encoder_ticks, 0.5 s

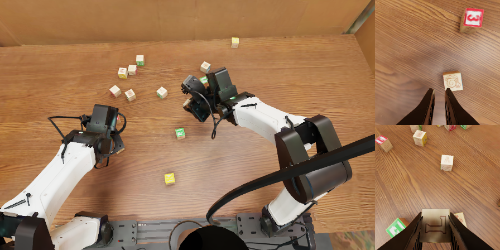R joints 22 101 59 -9 -22 -21, 384 -27 103, 41 56 -72, 79 -61 -3, 29. L joints -11 74 39 -37 -16 -33, 264 245 83, 35 21 -91, 43 -90 -5, 10. Camera -16 5 815, 42 -3 -91, -5 -100 1
2298,3194,2714,1943,1799,1804,29,1926,2888,2497,1621,1861,1668,10

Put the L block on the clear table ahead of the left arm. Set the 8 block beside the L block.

2298,3192,2707,1947,1805,1809,0,1686,2848,2337,1780,1587,1415,66
